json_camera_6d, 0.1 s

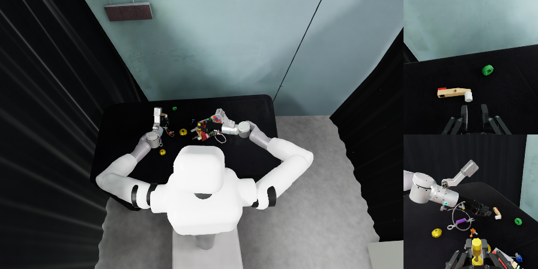R -11 -53 1263, -93 -11 35, 28 -84 46, 14. L -246 -101 1442, 11 -51 86, 99 9 -7, 24. Camera 1278, 0 -48 -88
{"right": {"position": [-0.011, -0.053, 1.263], "rotation": [-0.245, -0.530, -0.812, 0.280, -0.840, 0.464], "gripper": 0.014}, "left": {"position": [-0.246, -0.101, 1.442], "rotation": [0.044, -0.857, -0.513, 0.993, 0.093, -0.071], "gripper": 0.024}}

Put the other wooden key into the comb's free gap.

{"right": {"position": [-0.011, -0.053, 1.263], "rotation": [-0.244, -0.530, -0.812, 0.282, -0.840, 0.464], "gripper": 0.000}, "left": {"position": [-0.249, -0.102, 1.453], "rotation": [0.027, -0.859, -0.512, 0.997, 0.063, -0.054], "gripper": 0.024}}
